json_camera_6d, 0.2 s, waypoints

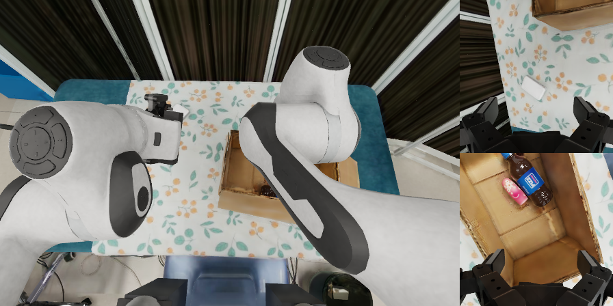R 104 4 630, -12 45 89, -53 72 -44, 85. L -151 -59 544, 10 -15 98, -16 97 17, 85. Camera 848, 0 -36 -93
{"right": {"position": [0.104, 0.004, 0.630], "rotation": [0.839, 0.522, -0.153, -0.531, 0.725, -0.438], "gripper": 0.085}, "left": {"position": [-0.151, -0.059, 0.544], "rotation": [0.983, 0.169, -0.074, -0.155, 0.974, 0.165], "gripper": 0.085}}

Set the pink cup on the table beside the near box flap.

{"right": {"position": [0.150, 0.010, 0.636], "rotation": [0.763, 0.516, -0.389, -0.641, 0.680, -0.356], "gripper": 0.085}, "left": {"position": [-0.151, -0.059, 0.544], "rotation": [0.983, 0.169, -0.073, -0.155, 0.974, 0.166], "gripper": 0.085}}
